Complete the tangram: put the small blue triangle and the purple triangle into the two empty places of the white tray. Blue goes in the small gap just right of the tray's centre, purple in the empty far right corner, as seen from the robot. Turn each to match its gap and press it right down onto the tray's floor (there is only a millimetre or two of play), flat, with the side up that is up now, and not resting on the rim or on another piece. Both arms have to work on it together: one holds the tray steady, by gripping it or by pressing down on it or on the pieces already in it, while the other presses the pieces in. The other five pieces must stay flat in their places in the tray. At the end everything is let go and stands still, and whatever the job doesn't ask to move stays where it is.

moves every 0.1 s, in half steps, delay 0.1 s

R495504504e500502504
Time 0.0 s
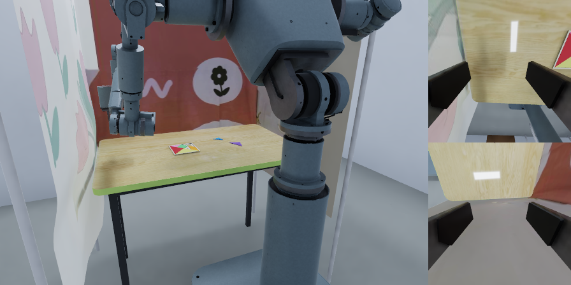C518 R592534582489595530465468588088e579389510 L399576522498600501592501540087e420554459

R480516509501502502500e495508518
R457530521501506506500e491516533
R437546530500510511500e486524552
R422560535501514513500e483534565
R407576533500516515500e481544574
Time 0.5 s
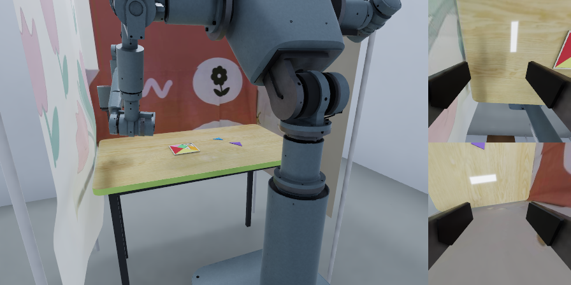C518 R584538588486593533472465589088e578392516 L399576522498600501592501540087e419554459

R397588529497522517500e480554583
R395598521493528519500e482564587
R395608505491532519500e482574587
R402616491486538517500e484582586
R408620476481542515500e486588581
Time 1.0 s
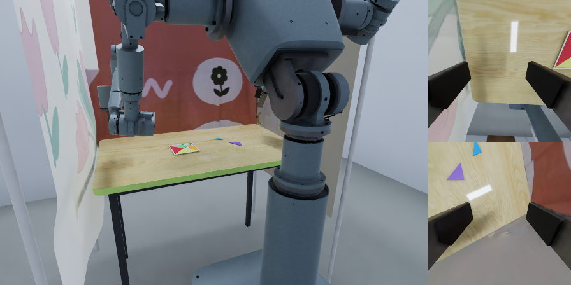C518 R554563597478591536504464593087e573409539 L399576522498600501592501540087e419554459

R417620461478542514500e487592574
R428616447474544511500e490594566
R440608439473544508500e493590558
R446596434472540506500e494586546
R458582436474534505500e497576538
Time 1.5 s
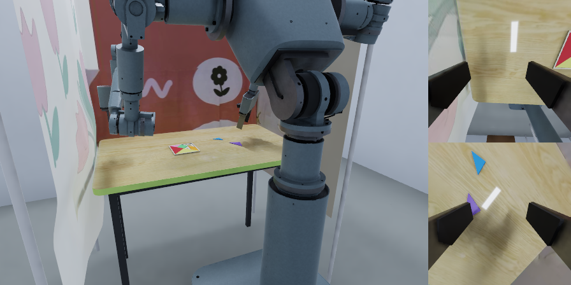C518 R534592588481595525546486588087e571431557 L399576522498600501592501540087e419554459

R469568440477528504500e497564528
R478550451483522501500e497548517
R489528466489512500500e498528510
R496510482e499510503
R500504489
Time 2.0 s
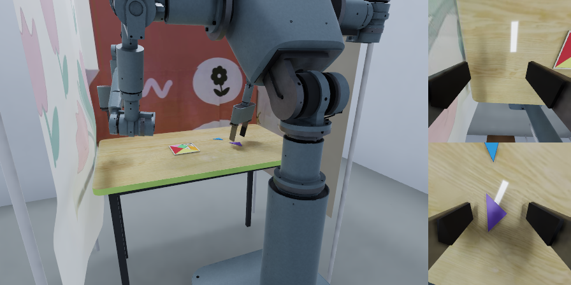C518 R528605578482597515563499577087e571444563 L399576522498600501592501540087e419554459

R500502491
R500502491
R501502493
R501500493
R502500495
hold
R500512496499498498474
R497522493499498498474
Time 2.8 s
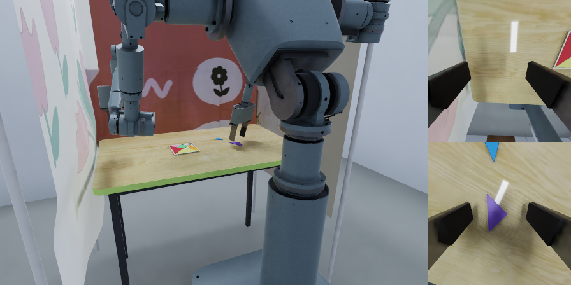C518 R528605578483597515563500577080e570445563 L399576522498600501592501540087e419554459

R499522492500498500489
R498518496
R501510497
R501504497
hold
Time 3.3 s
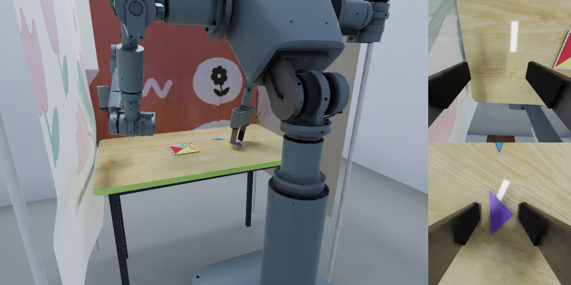C518 R527609576482597514562500578063e569448563 L399576522498600501592501540087e419554459

hold
R501500502
R500502504
R500502504
R502502504500502500500
R502502504
R502502504
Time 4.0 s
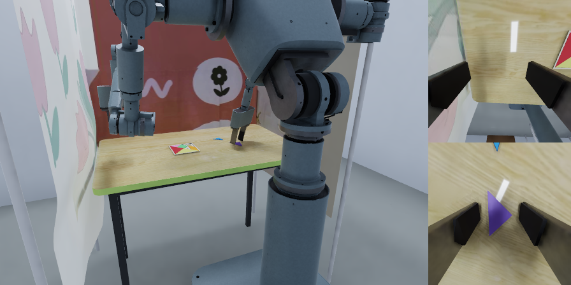C518 R527610576483597514563500578063e569449563 L399576522498600501592501540087e419554459

R500504500
R500504500
R500504500
R500506500
R498504501
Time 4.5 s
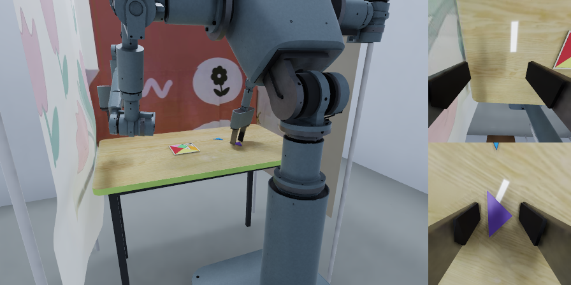C518 R527611577483597514563500578063e569450563 L399576522498600501592501540087e419554459

R501504502
R500500500
R500500500
R501500502
R502498499
R502496499
hold
R500500500500500500485
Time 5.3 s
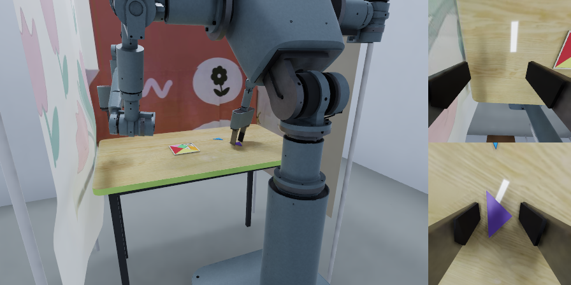C518 R527611577483597514563500578063e569450563 L399576522498600501592501540087e419554459

R500502500500500500485
R500502500500500500480
R500502500500500500485
R500500500500500500494
hold
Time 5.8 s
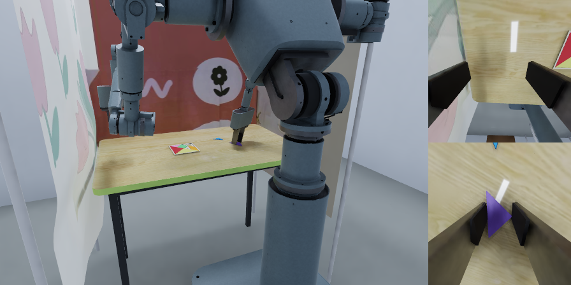C518 R527611577483597514563500578038e569450563 L399576522498600501592501540087e420554459

hold
hold
R500494500500500500506 L510504507499496498460
R500488500 L520510515498492496460
R488482499 L542520534497482493460
R478478499500496500500 L559530548495474489460
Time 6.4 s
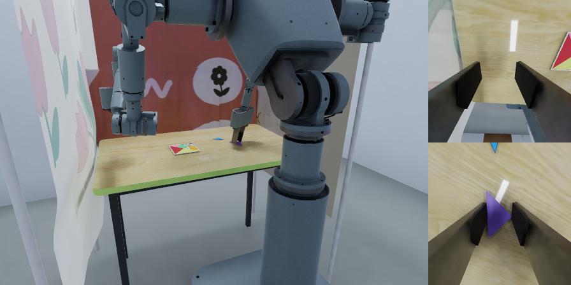C518 R527609577483597515563499578038e569449563 L402578524501600499589500545046e423554461

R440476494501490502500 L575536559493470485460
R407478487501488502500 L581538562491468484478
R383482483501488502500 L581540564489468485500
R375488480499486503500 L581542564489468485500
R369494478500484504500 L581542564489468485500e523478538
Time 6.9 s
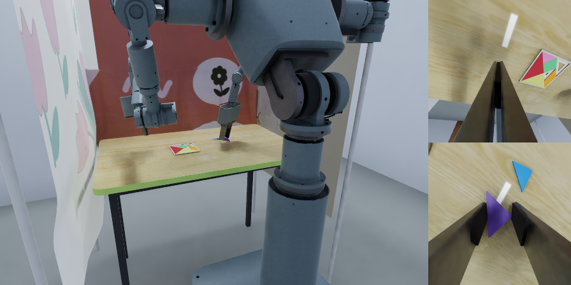C518 R507604575482597513555499583038e565451560 L421589540514599494571494570000e437551473

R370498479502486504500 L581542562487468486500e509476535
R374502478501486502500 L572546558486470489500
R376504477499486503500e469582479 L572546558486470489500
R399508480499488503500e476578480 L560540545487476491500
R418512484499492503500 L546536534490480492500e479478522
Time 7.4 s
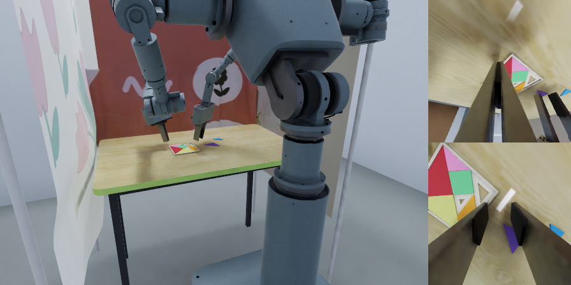C518 R477603571478597512545499590035e557465555 L439600555527596489549497587000e443544482

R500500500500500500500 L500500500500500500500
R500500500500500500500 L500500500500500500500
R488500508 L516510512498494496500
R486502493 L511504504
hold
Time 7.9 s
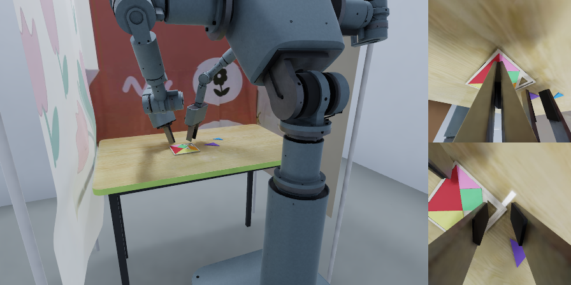C518 R468604571477597511541499591035e554472552 L446604559532594487542498591000e441542485

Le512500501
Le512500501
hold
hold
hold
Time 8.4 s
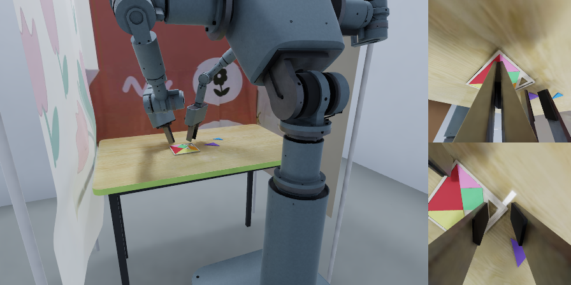C518 R468604570477597511541499591035e554472552 L445604559532594488541498591000e442542485

hold
R507490501499498498527
R513478501499494494527
R544478506497488488512
R576484508494484483500
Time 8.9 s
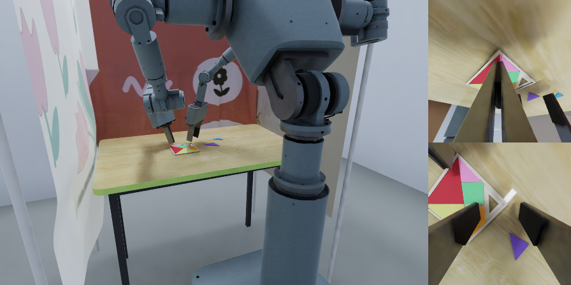C518 R470603569479597510539499592062e554471553 L445604559532594488541498591000e442542485

R593502511495482478500
R597518511495480478500
R578530509493482484500e533524534
R558534507494486487500e527536525
R531530501496492491500
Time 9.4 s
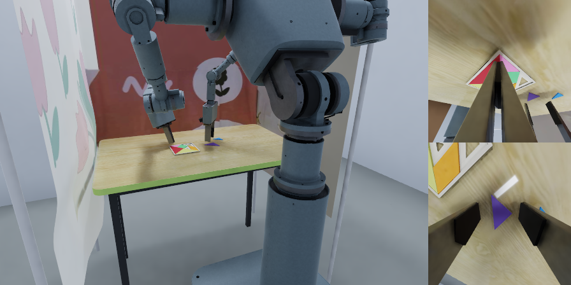C518 R493605572497600502521499598062e562469561 L445604559532594488542498591000e442542485

R513524499498496495500
R504514498
R502504499
hold
hold
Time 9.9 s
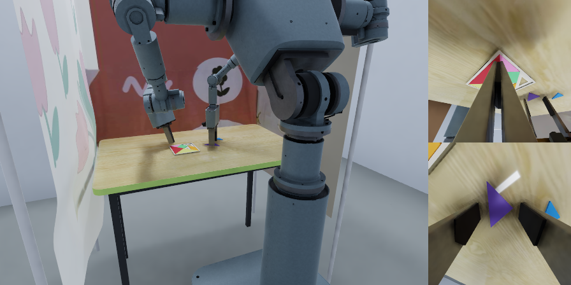C518 R496609572500600500518500598062e563474562 L445604559532594488542498591000e442542485

R500502500
R498504501498498501500
hold
R498502501
R499504503
hold
R500504500
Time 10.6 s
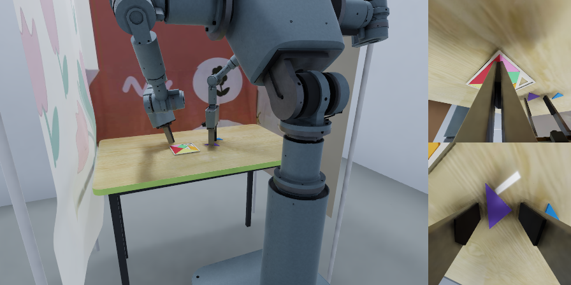C518 R496610572500600500517500599062e563475562 L445604559532594488542498591000e442542485

R498504501
Re507512506
R500502500e508512507
R498504496
R500506500
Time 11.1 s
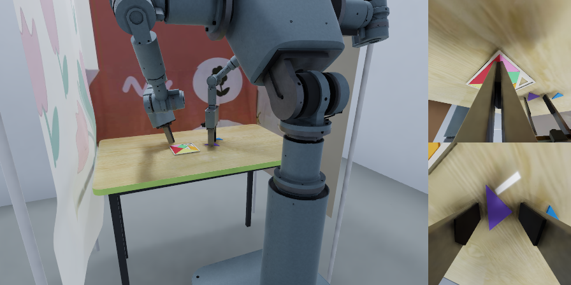C518 R495610572500600500517500599062e564477562 L445604559532594488542498591000e442542485

R500506500
R500504500
R500504500
R500504500
R500500500
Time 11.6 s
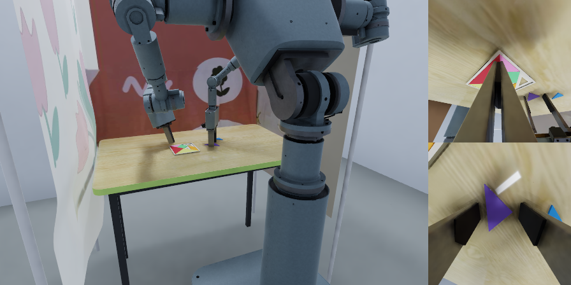C518 R495611572500600499518501598062e564478562 L445604559532594488542498591000e442542485

hold
R500500500
R502498499
R502496499
hold
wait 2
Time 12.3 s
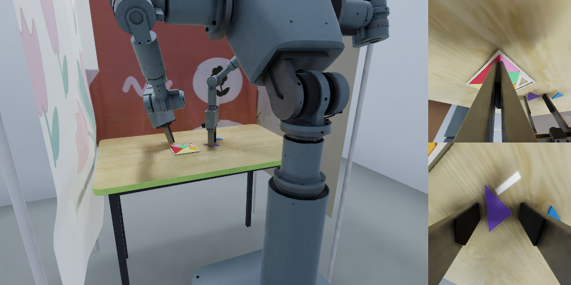C518 R495611572500600499517501598062e564478562 L445604559532594488542498591000e442542485

hold
R501502502500500500486
R500504500500500500486
R502504499500500500480
R500502500500500500484
R500500500500500500494
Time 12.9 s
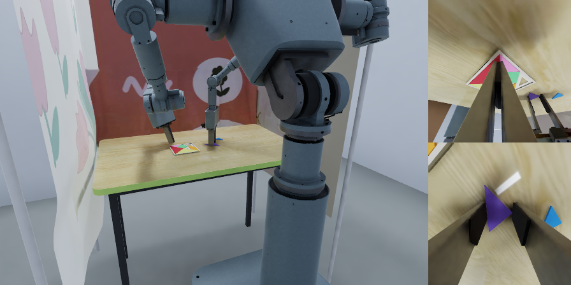C518 R495611573499600499518501598039e564478562 L445604559532594488542498591000e442542485

hold
hold
hold
R500500500500500500506
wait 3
R500500500500500500514
R500500500500500500506
hold
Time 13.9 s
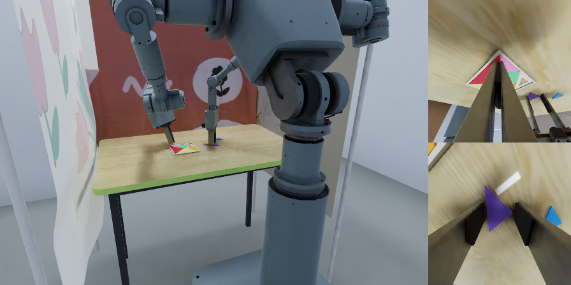C518 R495611573499600499518501598046e564478562 L445604559532594488542498591000e442542485

hold
hold
hold
hold
hold
hold
R500502500
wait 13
R500500500500500500489
R500500500500500500489
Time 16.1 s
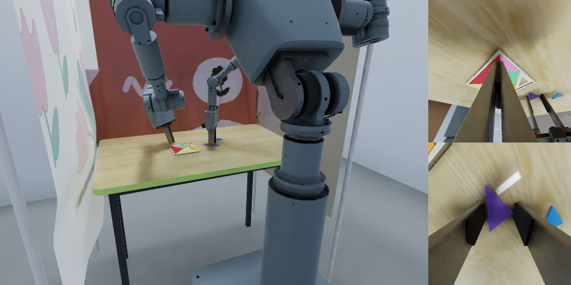C518 R495611572499600499518501598042e564478562 L445604559532594488542498591000e442542485

R500500500500500500495
hold
hold
R500500500500500500506
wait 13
R498492501
R500486500
R497484499501502502500
R491480500502504504500
R470474496501508508500
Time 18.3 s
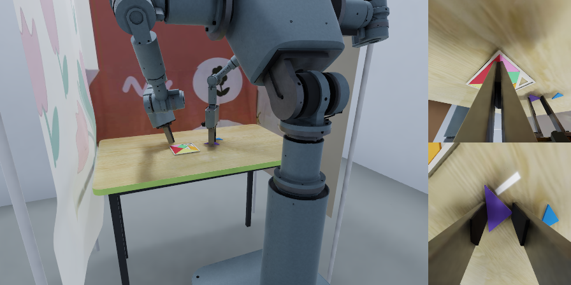C518 R495609572499600500518500598038e564476563 L445604559532594488542498591000e442542485

R450470492502512510500
R433478488503514512500
R422484487502516514500
R422492487502516514500e478520479
R425498483502514514500
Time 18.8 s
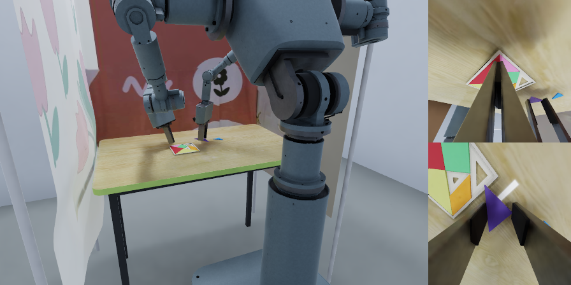C518 R482604571490599503529500596038e561474560 L445604559532594488542498591000e442542485

R438506484501512513500
R451510489500510509500
R471510493500506504500
R484512494500504504500
R494506496
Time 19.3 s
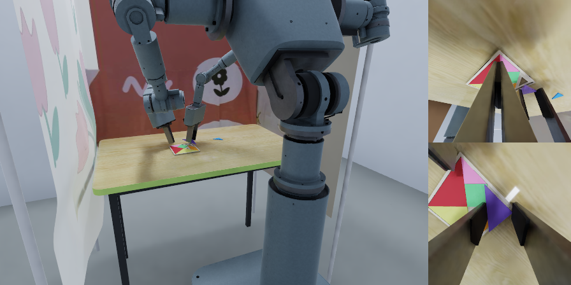C518 R467605568480598505539503592038e556480554 L445604559532594488542498591000e442542485

hold
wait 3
L501502502500498500500
L502506504498496501500
L501510502
L501510502498498501500e465500496
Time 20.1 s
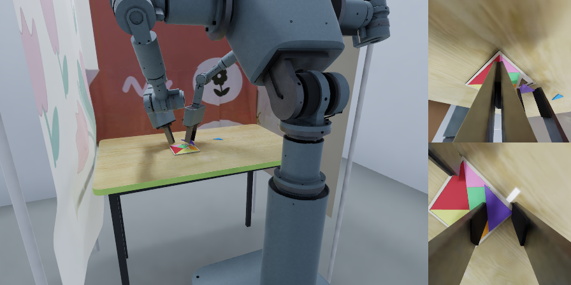C518 R466605568479598505540504592038e556480554 L445605559532594487541499591000e442542485

L501508502e458500495
L495510498498498501500
L498506501
L500506500
L500508500e477498497
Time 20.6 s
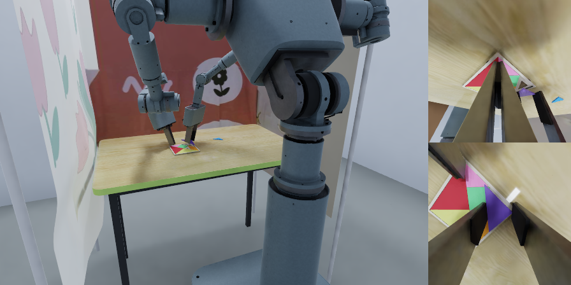C518 R466605568479598505540504592038e556480554 L446607560532594487539500592000e437542485

L500510500e470498496
L495510498
L497508499
L500508500
L500506500
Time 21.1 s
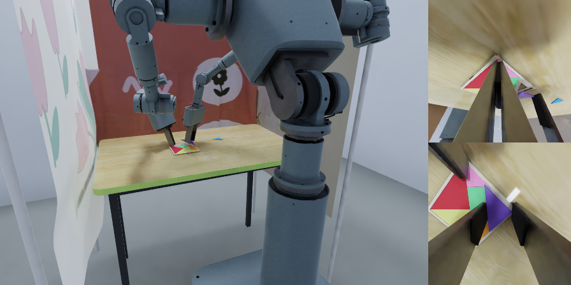C518 R466605568479598505540504592038e556480554 L446608560532594487539499592000e433541484

L500506500e482496499
L500506500e479496498
L497504499
hold
hold
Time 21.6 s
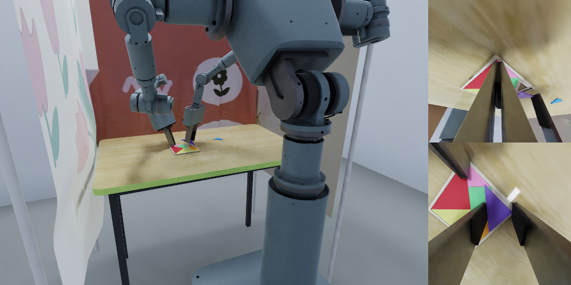C518 R466605568479598505540504592038e556480554 L446608561532594488539499592000e431541484

hold
L497502499
hold
L500502500
L500500500
R499506503
R499510507500498500500
R501512502
R500512500
R500506500
hold
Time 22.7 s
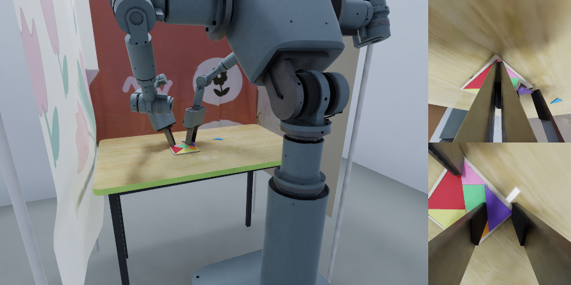C518 R467608568479598505539504592038e556483554 L446608561532594488539499592000e431541484

hold
hold
R497500497
R494500496
R497500497
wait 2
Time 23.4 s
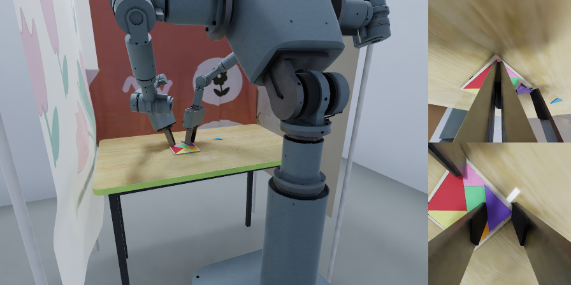C518 R466608568479598505539504592038e555483553 L446608561532594488539499592000e431541484

hold
R500500500500500500514
R500500500500500500510
hold
hold
hold
